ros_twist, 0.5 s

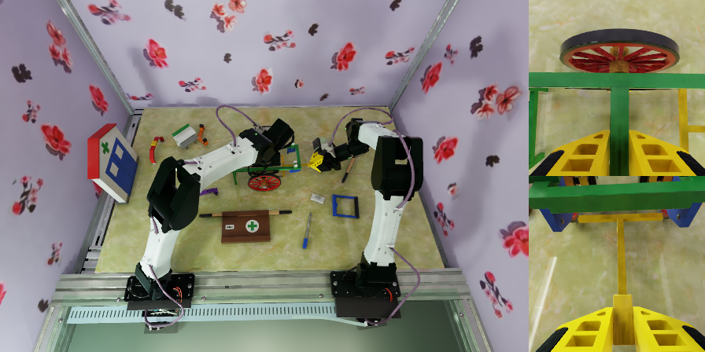R 407 -191 54, -3 82 -57, 100 3 0, 14. L 399 -8 107, 51 2 -86, 4 -100 0, 12. Camera -106 -5 847, 50 -1 -86, -1 -100 0

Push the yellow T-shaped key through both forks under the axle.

right_twist: {linear: {x: 0.000, y: 0.021, z: 0.002}, angular: {x: 0.00, y: 0.00, z: 0.00}}
right_gripper: {position: 0.000}
left_twist: {linear: {x: 0.000, y: -0.001, z: 0.000}, angular: {x: 0.00, y: 0.00, z: 0.00}}
left_gripper: {position: 0.000}
